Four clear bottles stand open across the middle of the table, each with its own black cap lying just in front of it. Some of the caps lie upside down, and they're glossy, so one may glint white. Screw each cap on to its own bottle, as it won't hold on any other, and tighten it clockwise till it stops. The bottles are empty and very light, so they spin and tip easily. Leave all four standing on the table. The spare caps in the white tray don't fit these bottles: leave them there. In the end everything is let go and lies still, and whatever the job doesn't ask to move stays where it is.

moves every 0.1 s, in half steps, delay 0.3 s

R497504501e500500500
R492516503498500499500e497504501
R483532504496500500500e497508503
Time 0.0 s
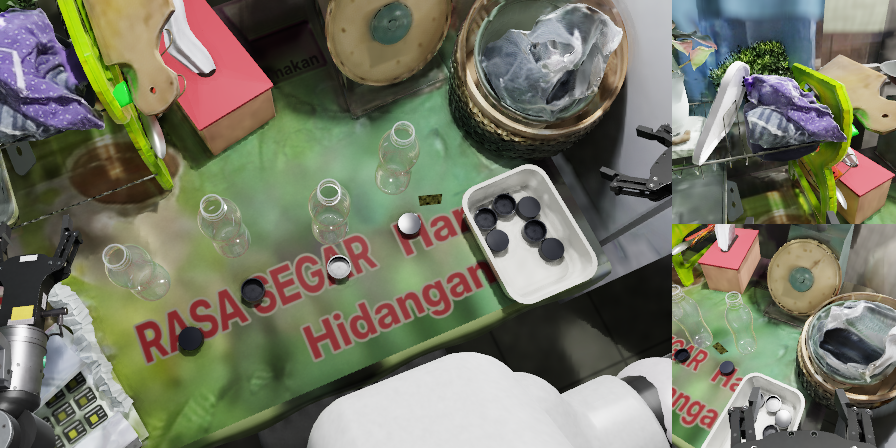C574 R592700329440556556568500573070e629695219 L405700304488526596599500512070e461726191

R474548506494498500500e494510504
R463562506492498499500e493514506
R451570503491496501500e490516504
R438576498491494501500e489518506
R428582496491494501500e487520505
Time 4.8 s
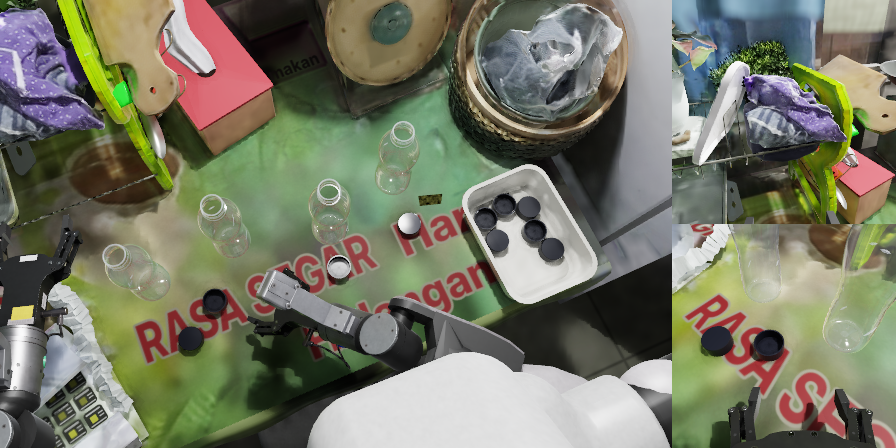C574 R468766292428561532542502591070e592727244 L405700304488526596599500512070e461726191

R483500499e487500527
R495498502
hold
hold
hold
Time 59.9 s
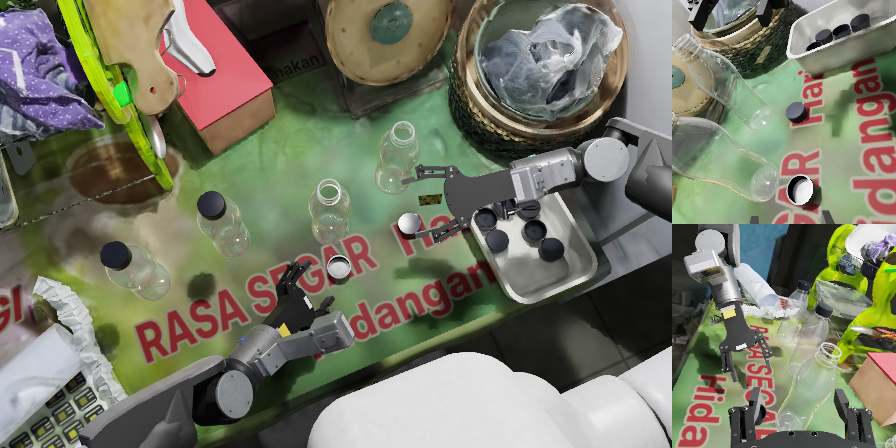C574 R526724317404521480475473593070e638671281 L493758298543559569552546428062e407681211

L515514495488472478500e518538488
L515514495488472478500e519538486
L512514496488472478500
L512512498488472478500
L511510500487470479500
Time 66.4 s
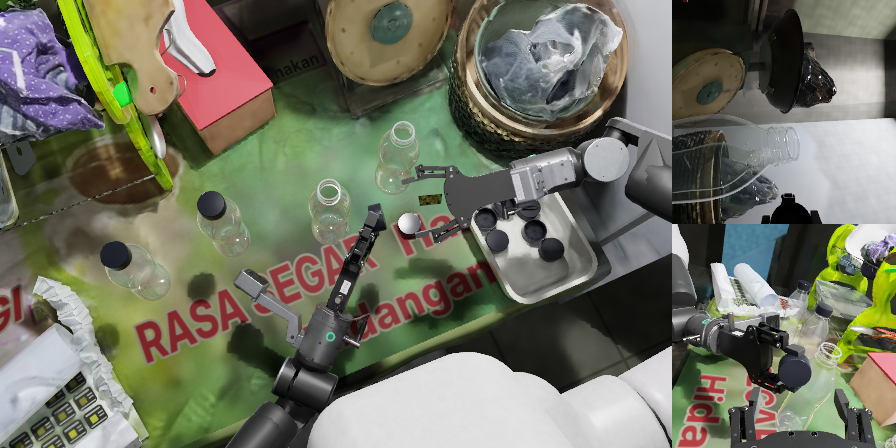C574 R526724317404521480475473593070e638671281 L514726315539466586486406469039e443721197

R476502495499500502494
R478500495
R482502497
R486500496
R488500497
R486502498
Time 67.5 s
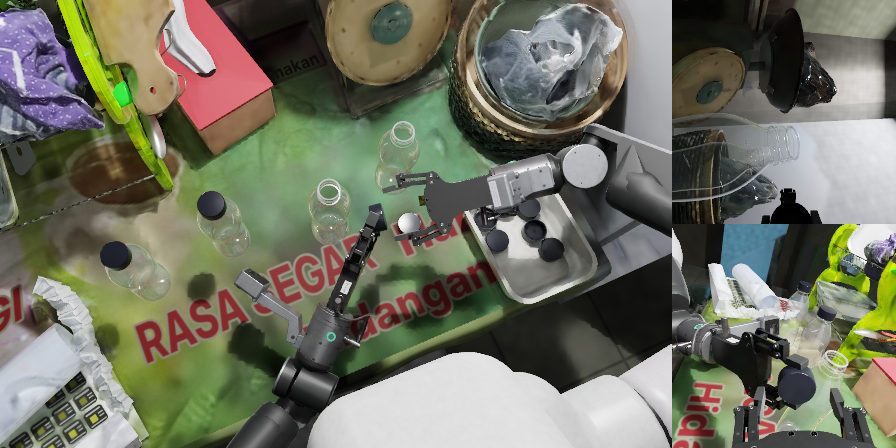C574 R519726315404521480475473593062e636676282 L514726315539466586486406469039e443721197

R492500499
R492500499
R492500499
R492500499
R492500499
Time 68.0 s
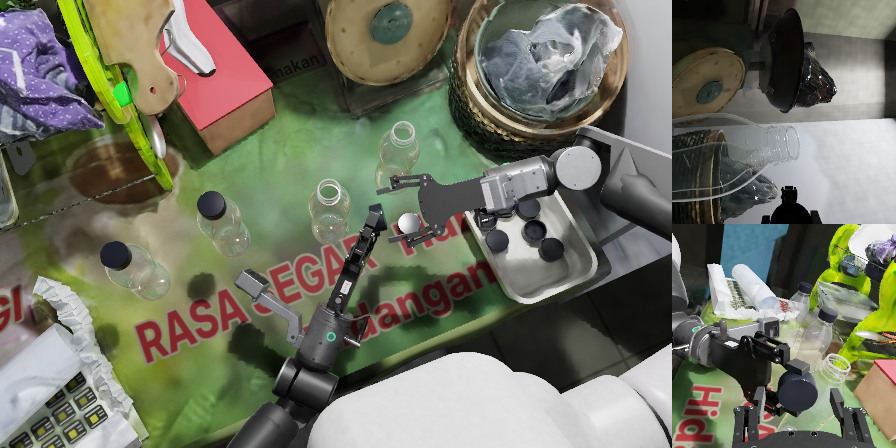C574 R517726315404521480475473593062e635677282 L514726315539466586486406469039e443721197

R492502499
R492502499
R492500499
R493500501
R494500500
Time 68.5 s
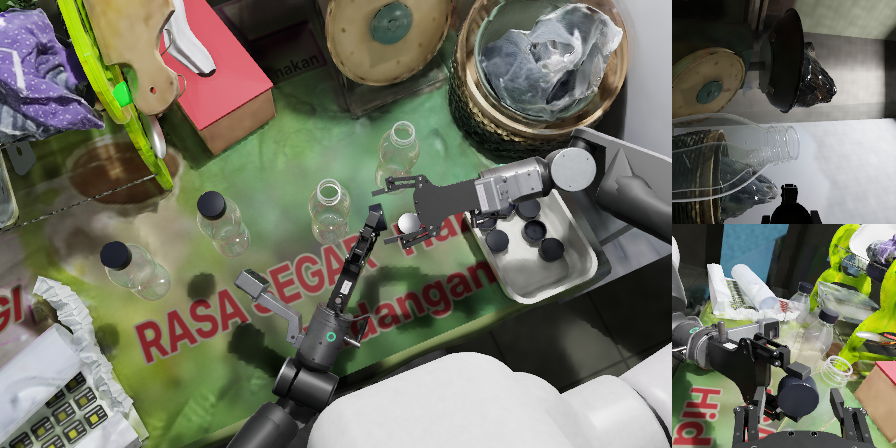C574 R515726314404521480475473593062e635679282 L514726315539466586486406469039e443721197

R492502499
R494502500
R497498501500500500460
R499498502500500500460
R499500502500500500460
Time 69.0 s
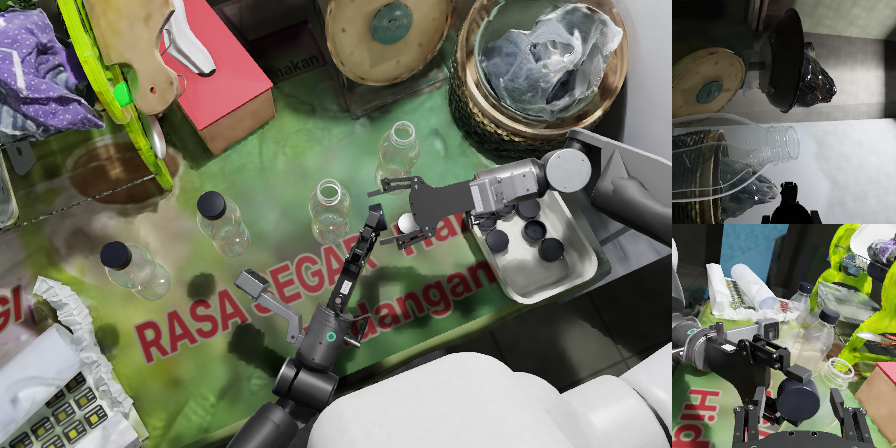C574 R514727314404521480475473593062e634680282 L514726315539466586486406469039e443721197

R500500500500500500462
R498500499500500500462
R500500500498500499462
hold
hold
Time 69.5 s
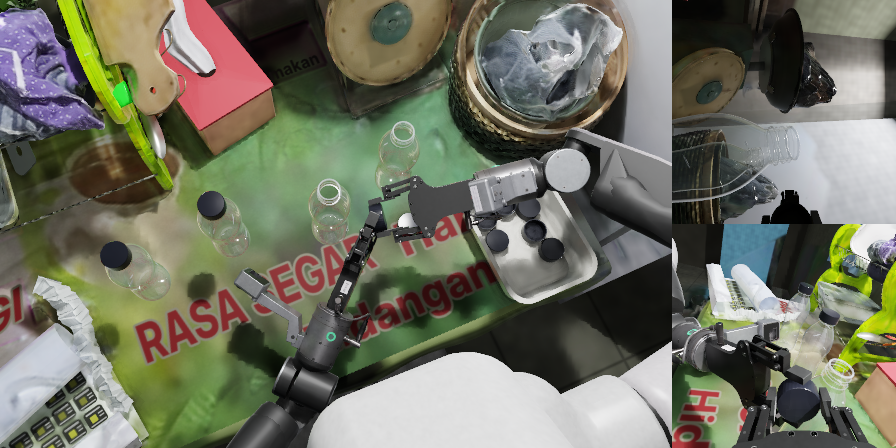C574 R514727314404521480475473593040e634680282 L514726315539466586486406469039e443721197

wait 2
L501502498500500500532
L500502496500500500532
L495506487500500500527
L490510478502500501509
L487514475
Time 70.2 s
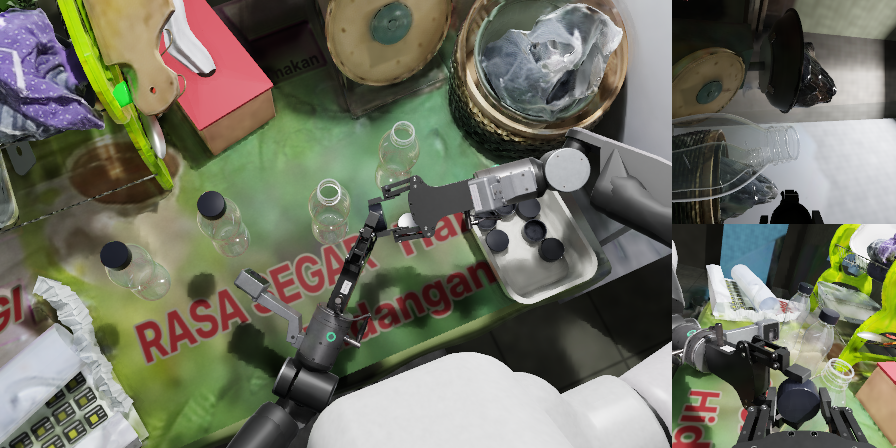C574 R514726314404521480475474593040e634680282 L514726315539466586486406469052e443721197

L492512484
L492512484497498503500
L487512479498498506500
L486516477498498506500
L489512485
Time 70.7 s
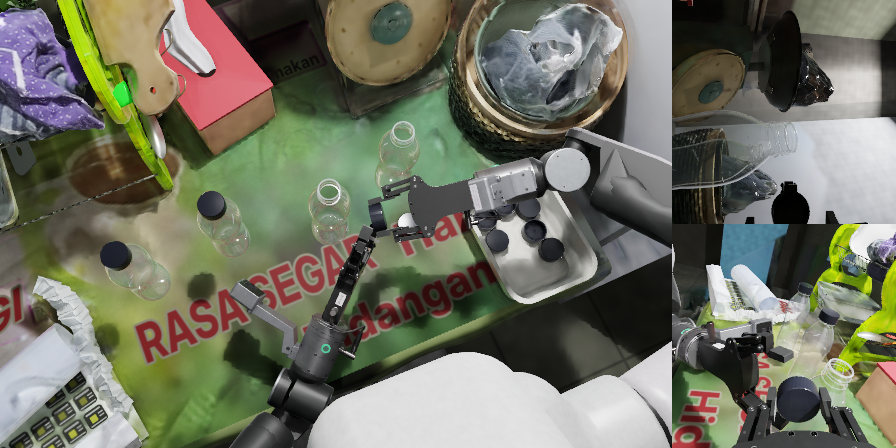C574 R514726314404521480475474593040e634680282 L512728311539466585486406469069e441720194

L489512489499498508500
L483516489498496516500
L481520488496496516500
R498498499505498498490 L482520492494496519500
R498496499508496497490 L479522498494494526500
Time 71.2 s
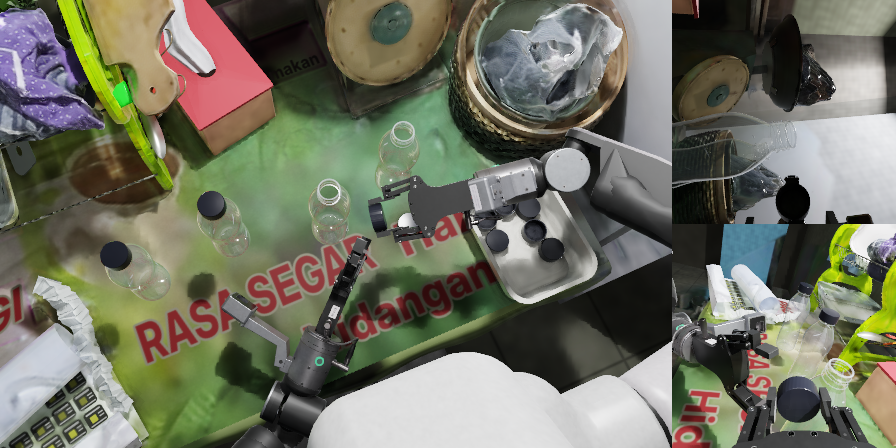C574 R514726314404521480475474593040e634680282 L509731307539469587493405470069e439718191

R499492502507496499490 L482516501496496520500
R497488503517490496490 L485514505497496518500
R495484502525482491490 L482516506496496524500e490492492
R491476505530480491490 L481516505496496526500e489490491
R488474508532480491490 L478518506495496524500
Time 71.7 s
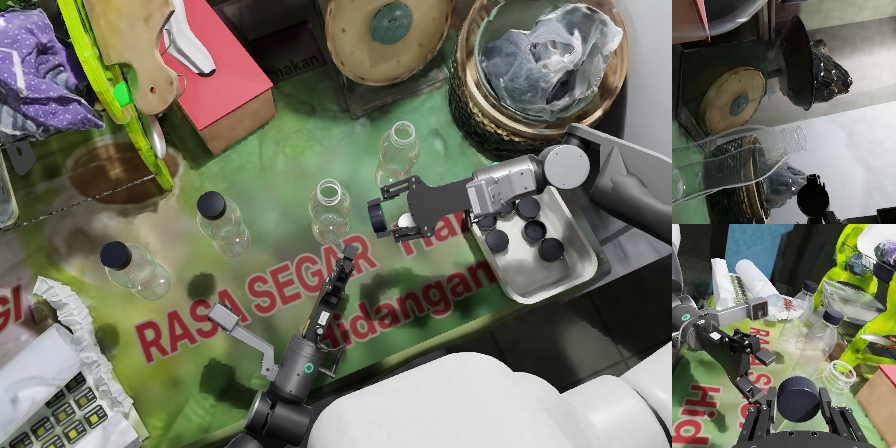C574 R514726314406525478471469590040e634680283 L505736306540481589511404474069e434714189

R486474507530478491490 L480518507497498523500
R484472508529478493490 L480516507498500525500
R483472510529478493490 L480518507498500525500
R483474510529478493490 L480516507498500525500
R479474513529478493490 L482518508498500525500
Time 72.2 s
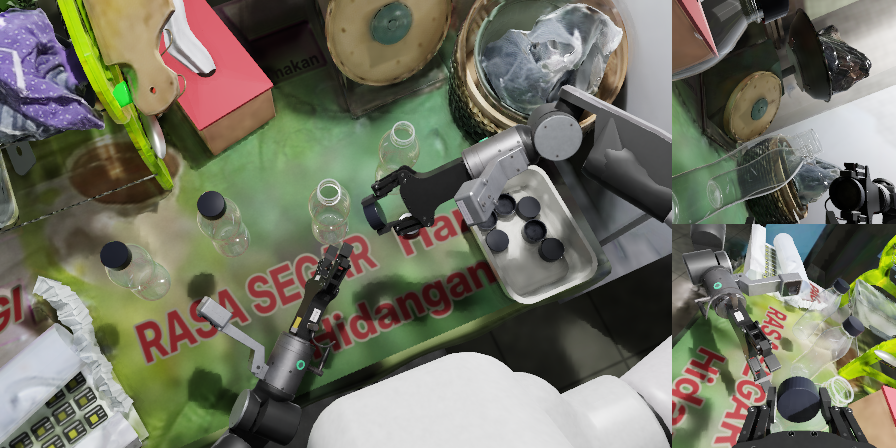C574 R512723314415541468450452572040e630681287 L501741308541494591533408478069e431712188

R479476513527476492490 L484518508499500528500
R477476514526476494490 L485518509502500531500
R477478514528476494490 L487518510505500535500
R478480512529476493490e463478543 L491516511507496535500
R478482510527476492490e465468544 L494514510507494535500e510508502
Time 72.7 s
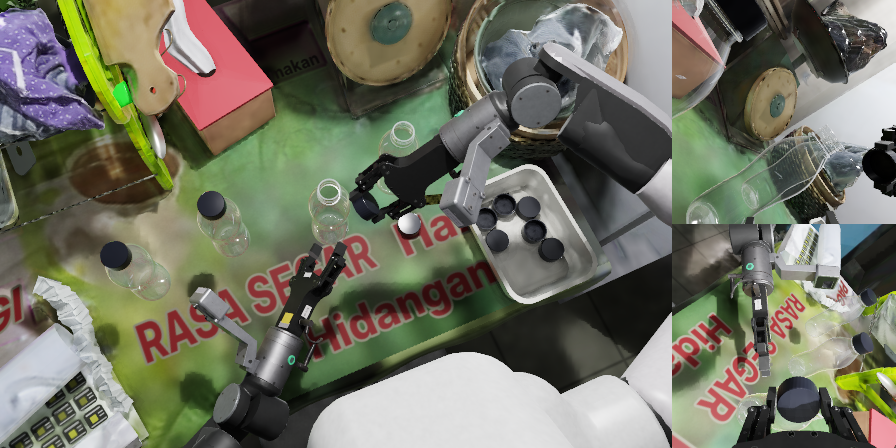C574 R509719316427558464432442545040e623684295 L497746309541505591555419480070e428710190

R481484514529474493490 L501510507507494535500e513512501
R481486514529474493490 L500510506506492533500
R480488511527474492490 L504508506506492533500
R479490509525474493490e464462535 L507506505505492535500
R482492508525472493490e469450533 L507504505505492535500
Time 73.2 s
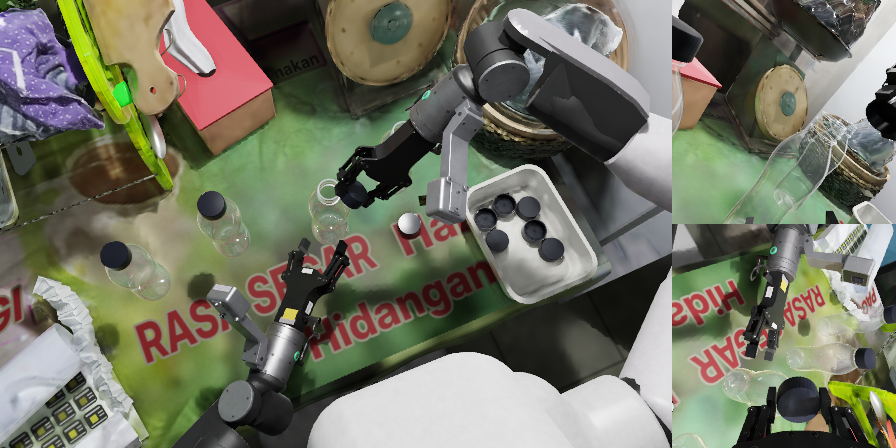C574 R505716319441573465420441513040e613680304 L495750312534513593580444478070e428711192

R488494512527472492490 L506504507503492534500
R486494512525472491490 L506504507503492534500
R486496507524472490490e467450523 L506502507503494534500
R488496508525472491490 L505504504501492533500
R490498509523470492490 L502504505501492535500e526518504
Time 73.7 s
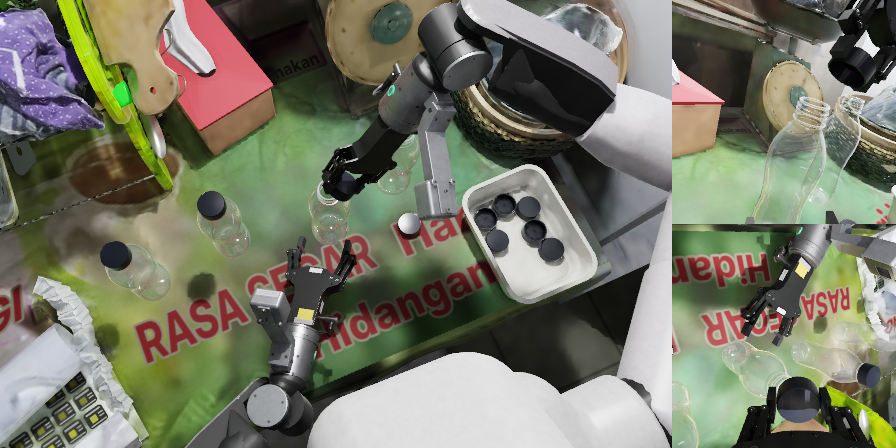C574 R501715321455584471417449480040e603673312 L495752313521518596595475484070e432714194

R491502507521468491490 L505502504500496520500e520512500
R491502507522470490490
R495498502513482495490
R495500502511482494490
R497504503514474493490e474460506
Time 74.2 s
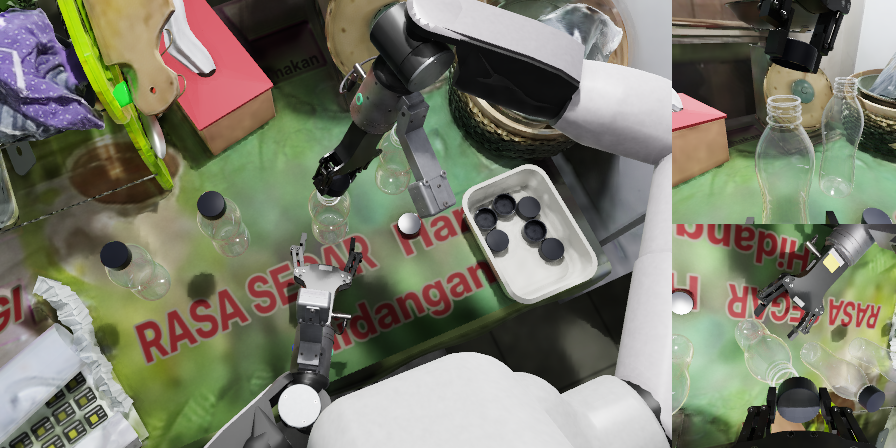C574 R499716323470593479423463448040e595663317 L496753314511521597599500489070e436717195

R495500502511480494490e481458505
R498500506511484494490
R497502503512478492490
R496504498509478493490e475468503
R496504500509478493490e476462501
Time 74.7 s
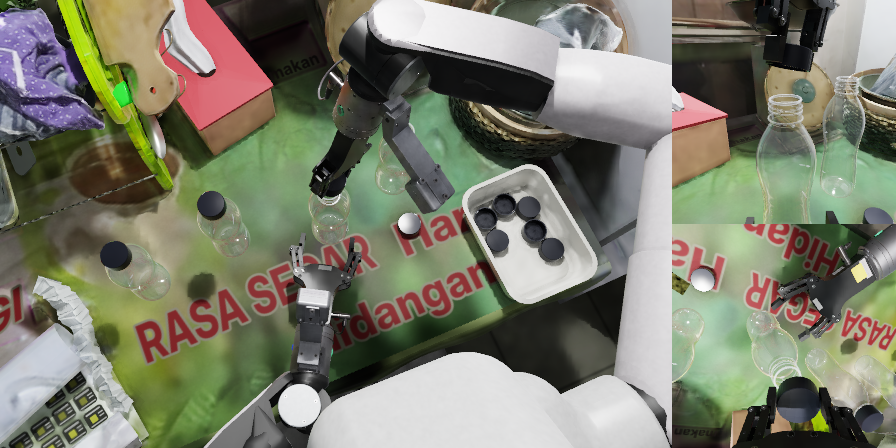C574 R498717324479596485432474432040e589654318 L496753314511521597599500489070e436717195

R500502506513476490490
R497502501511478494490
R496504498509480493490
R497504497508476490490e449362470
R496504498506476490490e435330453
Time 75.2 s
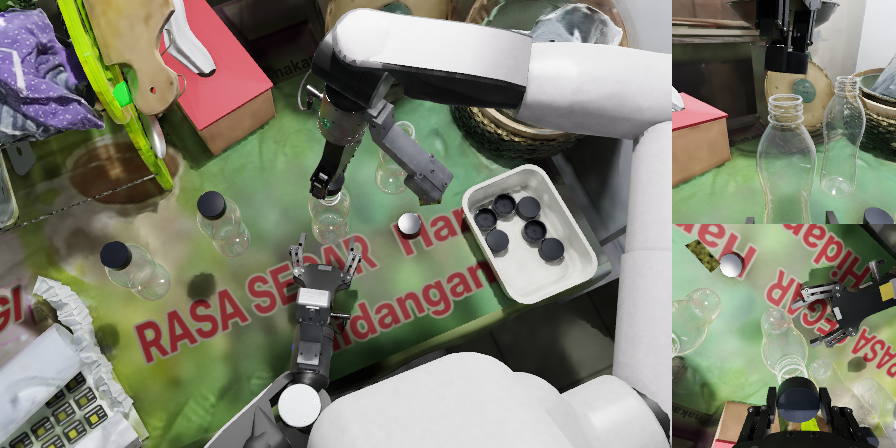C574 R498718325488599491446486417040e582647319 L496753314511521597599500489070e436717195

R511498515512472486490e431342447
R519496523516468483490e432374446
R518496520516470483490e441410454
R512496512513438490490e469458476
R505496504505408498490
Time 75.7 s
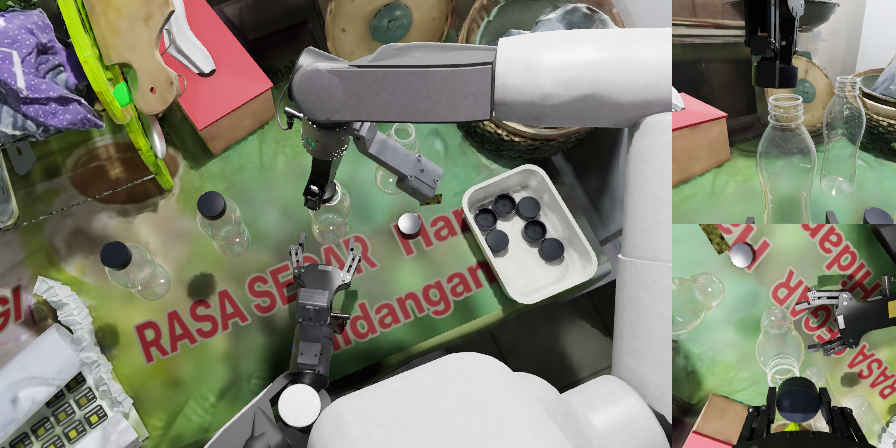C574 R495720323494600494461492408040e573631315 L496753314511521597599500489070e436717195

R505500493499384497490
R508500490498360495490e488466478
R524500490500340489490e488462476
R541498491503332482490e494468478
R551500493502380479490e497478486
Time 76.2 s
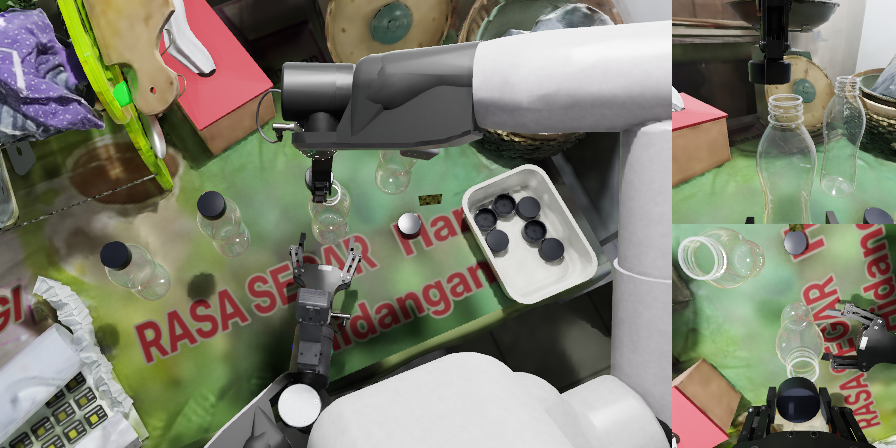C574 R493720326494600502505502400039e567621310 L496753314511521597599500489070e436717195

R542500498503440482490
R513500499502490494490
hold
hold
hold
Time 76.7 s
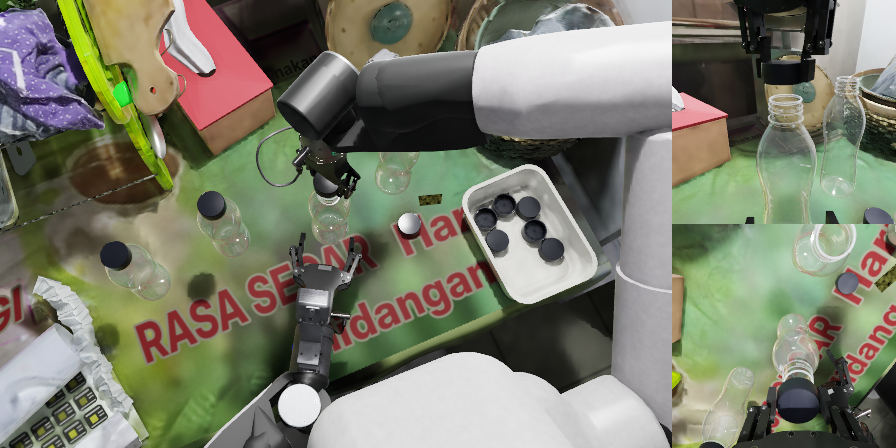C574 R497720325500600500576500435039e565616307 L496753314511521597599500489070e436717196

hold
R500504500 L502504512
R500506500 L503506523
R503508499 L503504529
R503510499 L501502524
R503508499 L502504522
R503506499e505512509 L503506523
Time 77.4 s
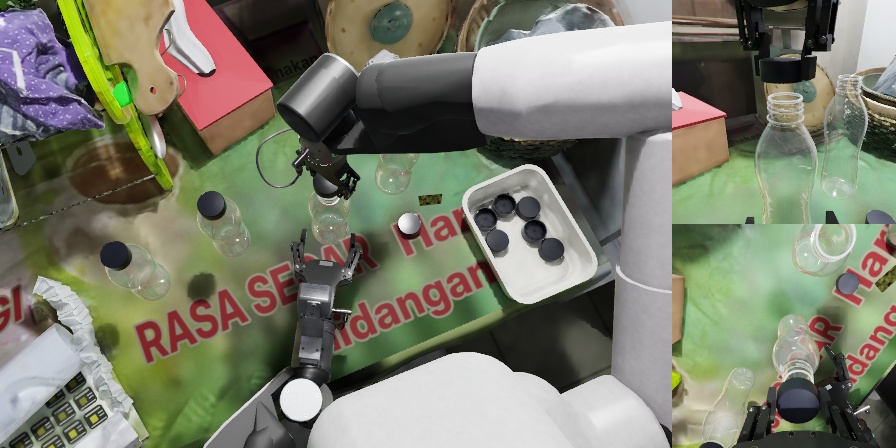C574 R497720325500600501576501435039e565616307 L496754317511521597599500489070e437718197

R500506500e505512509 L502504522
R500506496 L502502522
R501506498 L500502520
R500504500 L501502518
R500504500 L500502515
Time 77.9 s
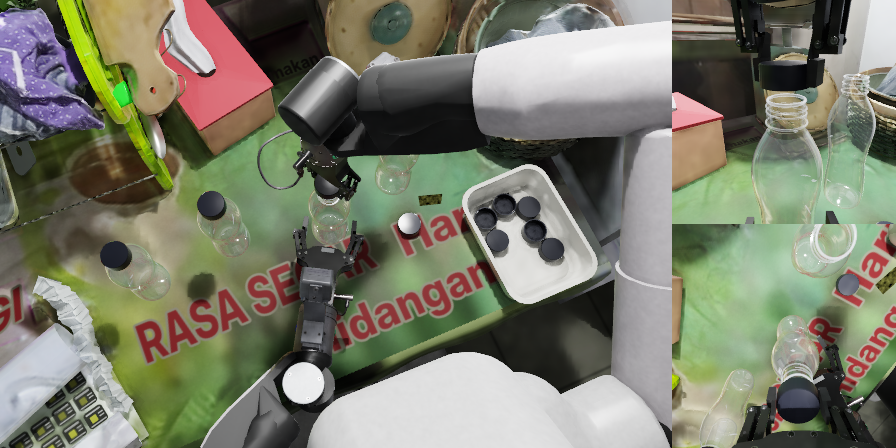C574 R498721325500600501576500435039e566618308 L497755322511521597599500489070e439719201

L501500509
R500504500 L501500509
R500506500 L502502510
R500504500 L501502507500500500460
R500504500 L500500504500500500460
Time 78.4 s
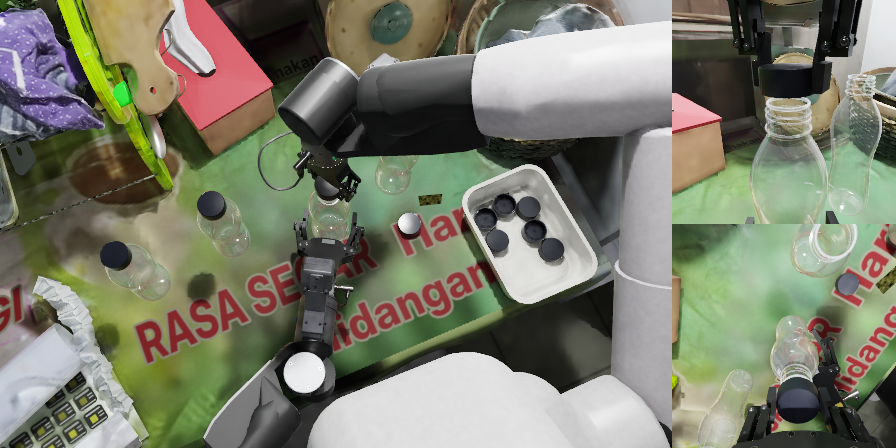C574 R498722325500600500576500435039e566618308 L497756325511521597599500489070e441720203

R500506500500500500507 L499500502500502500460
R500508500 L499500502500502500460
R500510500 L497500501500500500460
R501510498
R501510498
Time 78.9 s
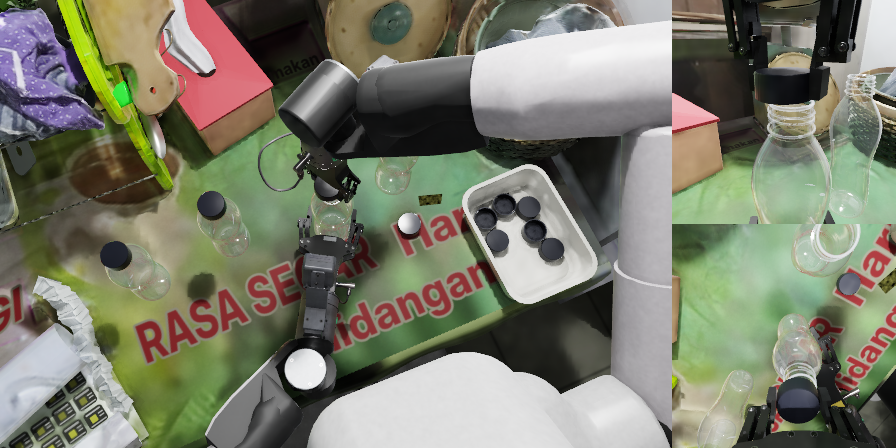C574 R497723325500600501576500435039e566619308 L498756326511521597599500489062e441720204

R501510498
R500510500
R499510497
R499508497
R499506497
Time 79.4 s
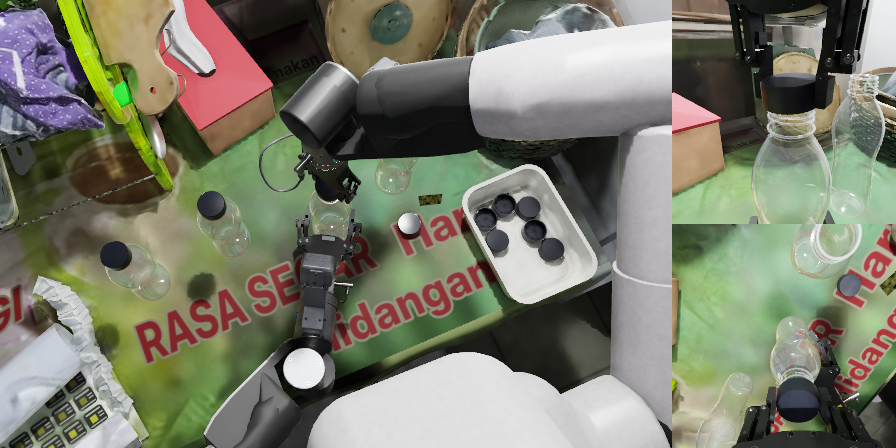C574 R498725325500600501576500435040e565620309 L497756327511521597599500489062e441720204

R499506497
R499508497
R499506497
R499504497498522499500
R499504497498546499500
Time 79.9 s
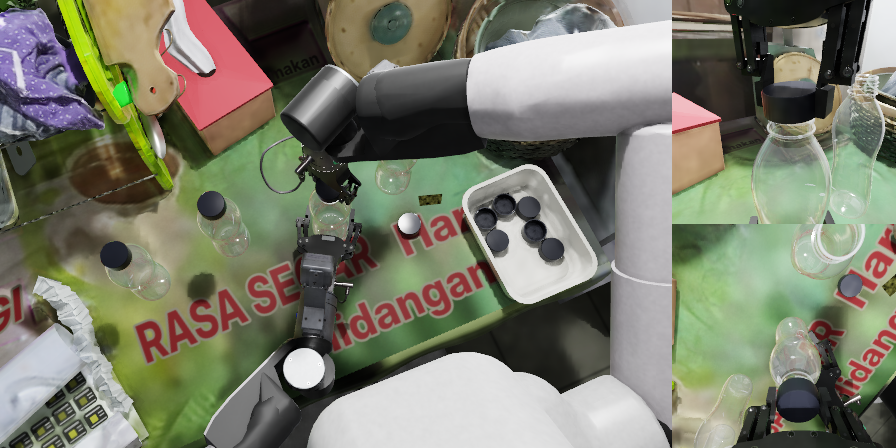C574 R498726325500600501576500435040e565621309 L497756327511521597599500489062e441720204

R497506497499552502500e511526515
R497506497499550502500e514530519
R498506495499552502500
R497508497499552502500
R497506497497528501500
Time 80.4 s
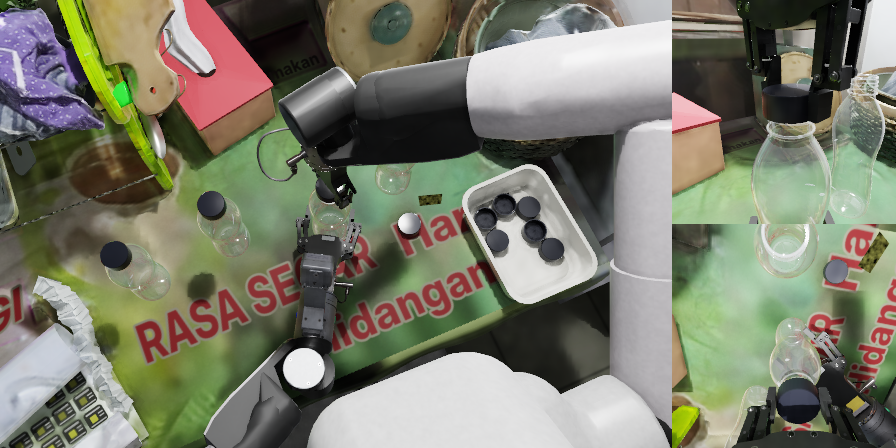C574 R498726326500600501551500414040e566623311 L497756327511521597599500489062e441720204

R497506497e494498498
R499506497e493492495
R499504497
R499504497
R499504497
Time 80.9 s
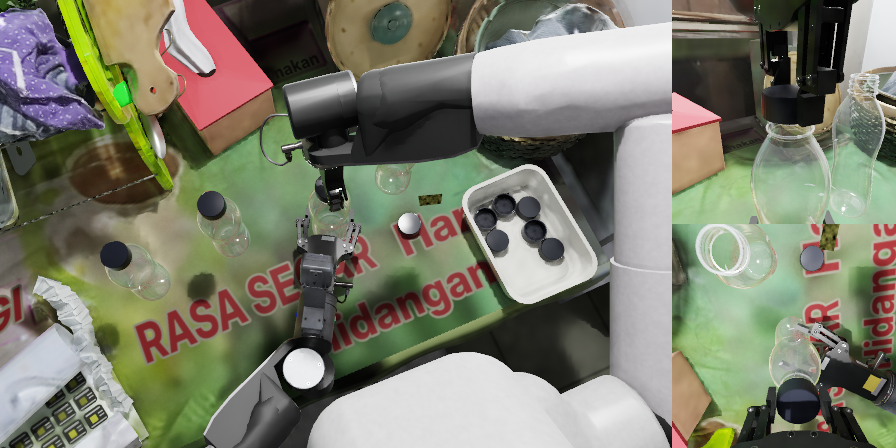C574 R498727325500600500524500403040e568628313 L497756327511521597599500489062e441720204

R499504497
R499506497
R499506497
R499504497
R499504497
R499506497
R499506497
R499506497500520500500
R499506497500542500500
R498508495497544501500e496502500
R497508497497538501500e487480490
R500506500503536499500
R498506499502536501500
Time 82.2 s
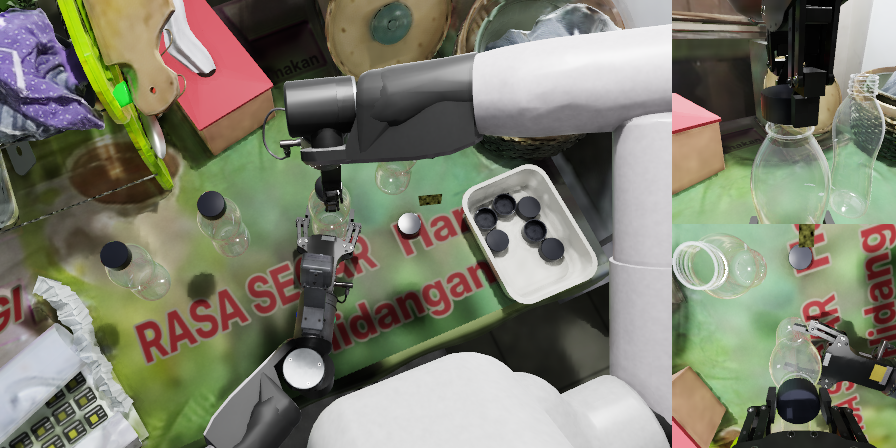C574 R498727325500600500504500400040e568629314 L497756327511521597599500489062e441720204

R498506499500536500500
R500506500500538500500e468458472
R500506500501540498500e470462473
R500506500503542499500
R500506500502550501500
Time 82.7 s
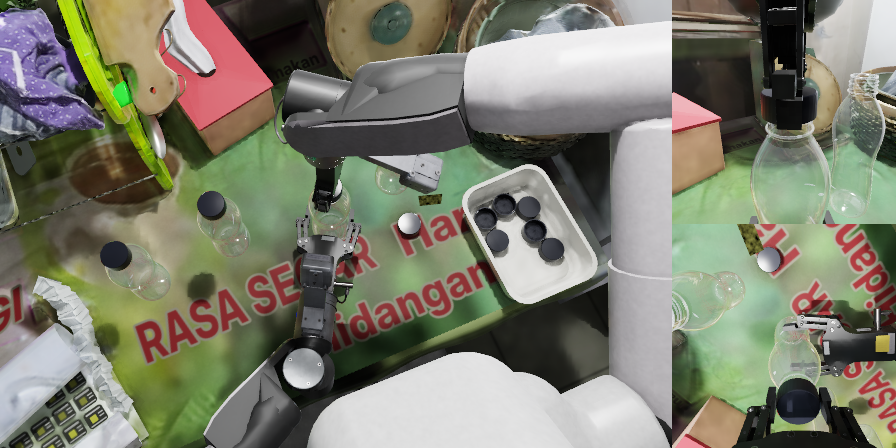C574 R498727325500600499468499405040e565623311 L497756327511521597599500489062e441720204

R500506500500558500500e489488489
R500504500501568498500e498500499
R498504499500574500500
R497502501502574501500
R499498502503574499500e518512514
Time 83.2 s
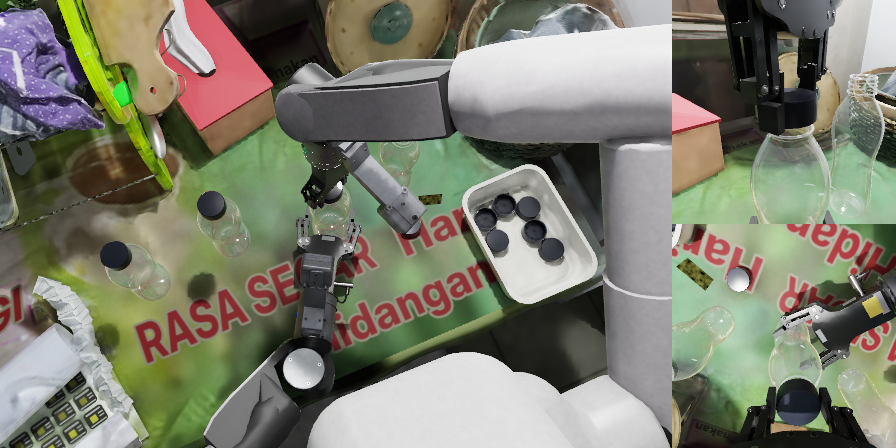C574 R498728325500600500427500432040e559616305 L497756327511521597599500489062e441720204

R499498502501574498500e532526526
R497502497497576503500
R496502498499576502500
R498502499502574501500e524526521
R498500499500574500500e531536526
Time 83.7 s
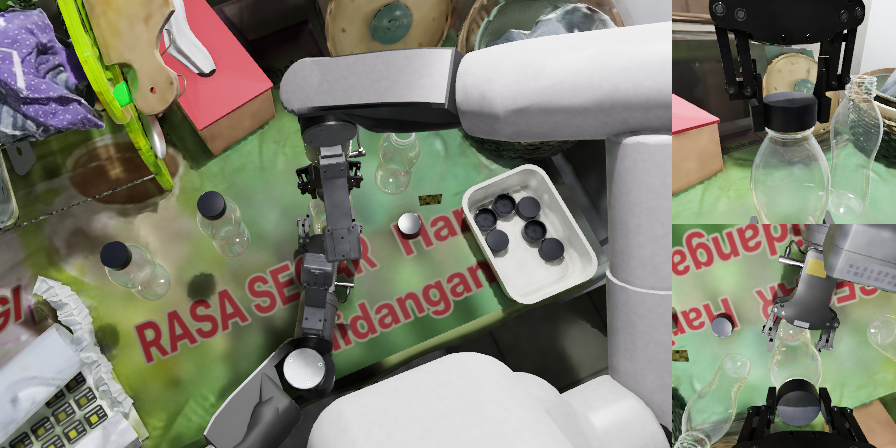C574 R498728325501600500400501497040e562618307 L497756327511520597599500489062e441720204

R498502495497576503500
R499502497499576502500
R499502497500574500500
R499502497500572500500e518538520
R498502499500572500500e521546524
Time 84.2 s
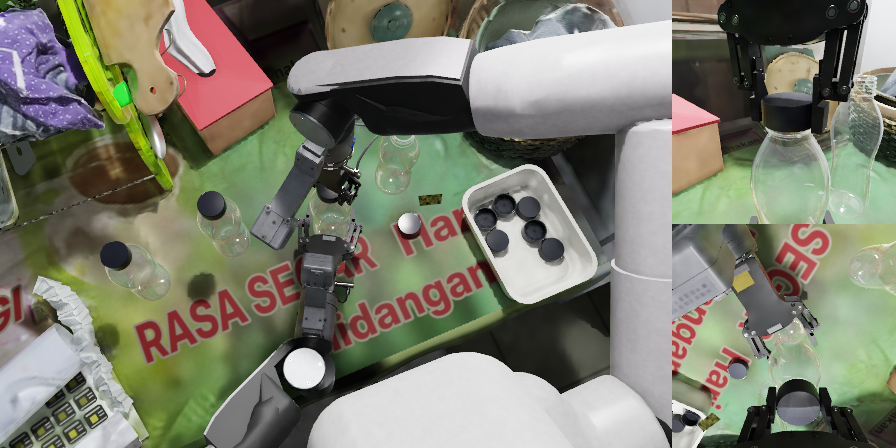C574 R497728325500600500424500565040e566623311 L497756327511521597599500489062e441720204

R499502497497542501530
R501500498497510501530
R501486498498500499520
R501476498500500500505e495468485
R498468504e494462482
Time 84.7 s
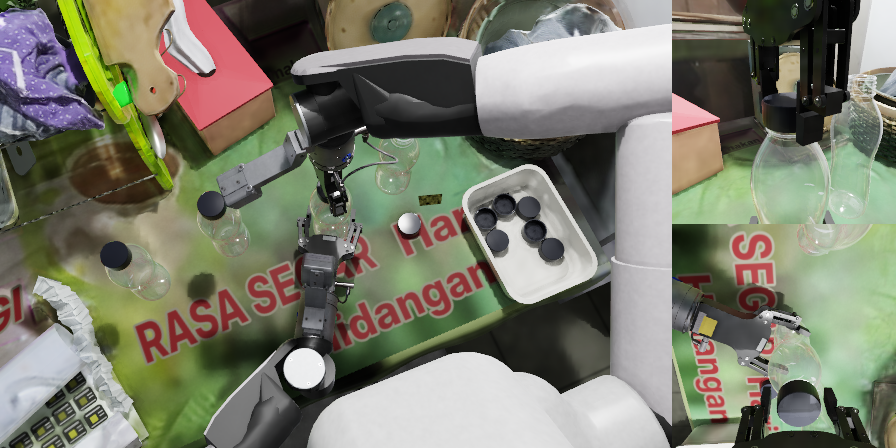C574 R497729325500600500466500594058e569629314 L497756327511521597599500489062e441720204

R501466507
R498468504
R499474502
R498484504
R501494503
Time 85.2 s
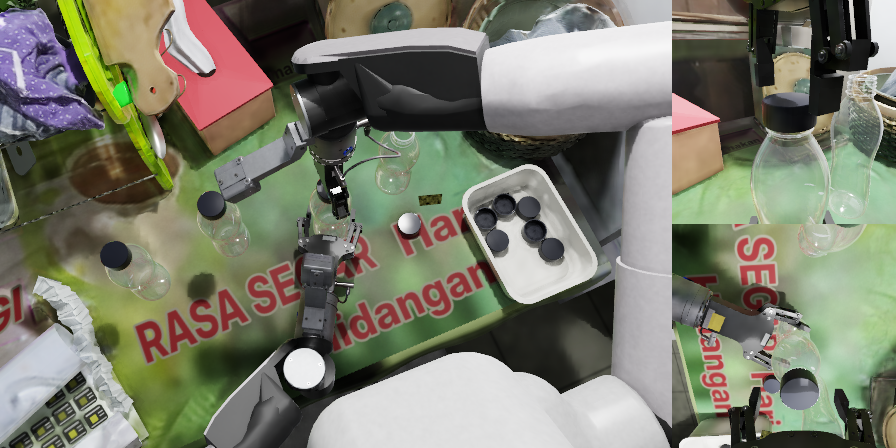C574 R497723324500600500467500594070e569624312 L497756327511521597599500489062e441720204

hold
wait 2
R501498503500496500500e504498500
R505496504500488504500e519500501
R511492505502476512500e542502502
R521488502500462515500e564502503
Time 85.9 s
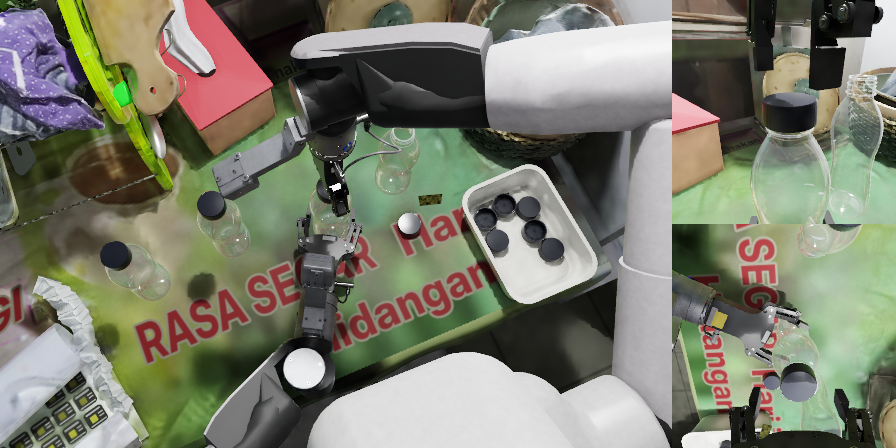C574 R497720325500600500466500594070e571622311 L497756327511521597599500489062e441720204

R532484496500454515500e576506499
R545484491504448512500e584510496
R554484484506442511500e590514492
R562486482508440508500e590518486
R570490483510442502500e585522483
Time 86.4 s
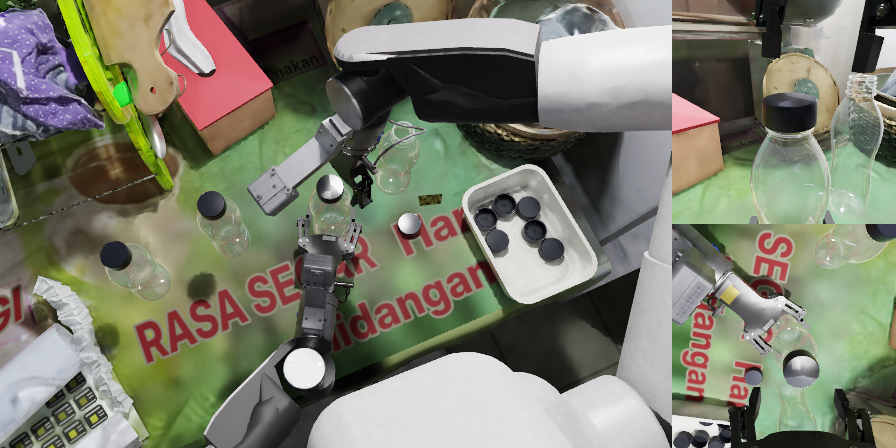C574 R502718325489599500438493578070e583623311 L497756327511521597599500489062e441720204

R568492487512448498500e575522481
R560494490512456496500e562522480
R547496496510466496500e548518483
R529498497505480498500e528512490
R513498499503494499500e513504495
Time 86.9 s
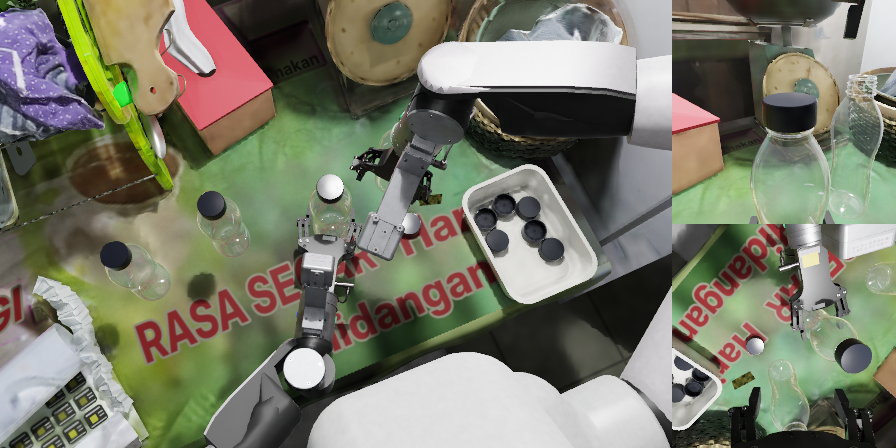C574 R519715322486599503408486536070e603628307 L497756327511521597599500489062e441720204

R506498502
hold
hold
hold
R501510509503496499500e497502503
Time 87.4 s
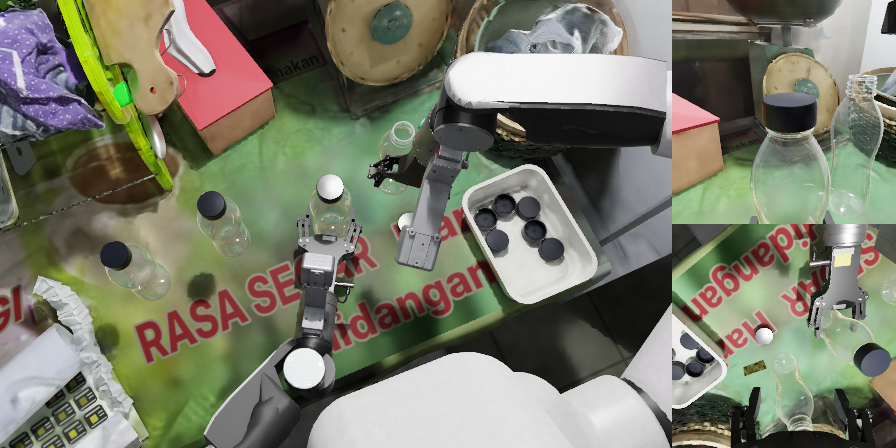C574 R524715321487599505404486524070e609630306 L497756327511521597599500489062e441720204

R497536523505486498500e485506511
R497574533507476494500e469512522
R501606535506466492500e457522530
R509630525503456488500e449530535
R523642507498450484500e444536535
R536642487492450482500e446540532
R546628473490454483500e453540526
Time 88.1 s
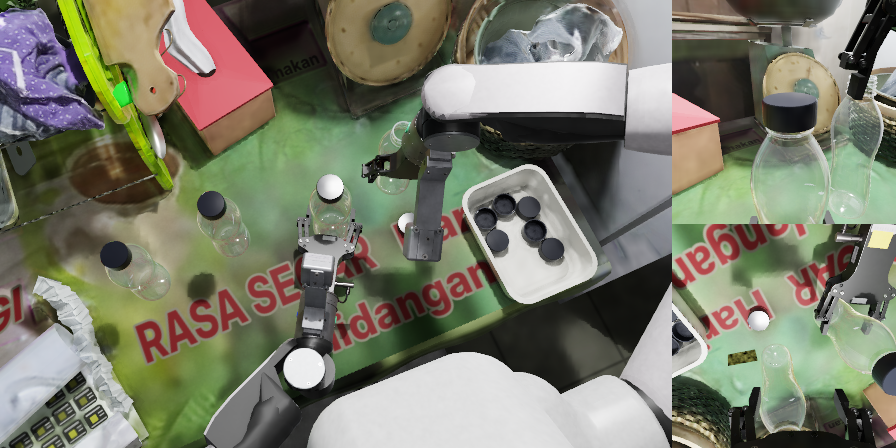C574 R522730330488599509401488501070e603633310 L497756327511521597599500489062e441720204

R545602469489462485500e462534519
R534564475490478487500e474524511
R514526488496492494500e487512505
R503508497
hold
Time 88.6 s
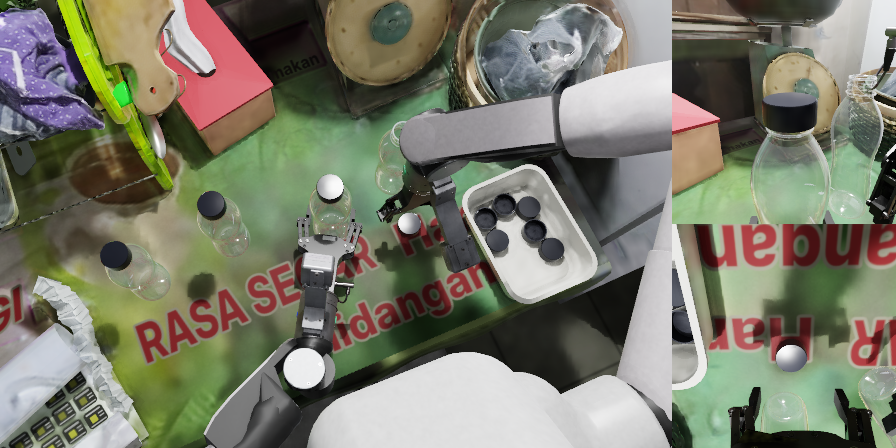C574 R531760327498600501407499462070e592641316 L497756327511521597599500489062e441720204

hold
hold
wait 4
R501512498500500500491 L501500498500500500514
R499524497500500500491 L499500497500500500510
R501524498498500499494e511540505 L499498497500500500508
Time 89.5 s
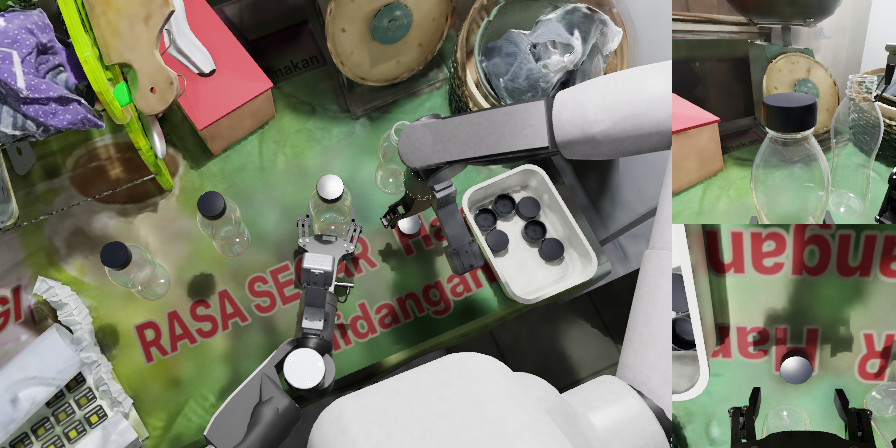C574 R532762326500600500408500460070e591643317 L497756327511521597599500489062e441720204

R501524498e518548503 L500496489
R500528496 L500496480
R500522494 L501498483
R501520498e511534500 L501498483
R498526499e512542498 L501494481
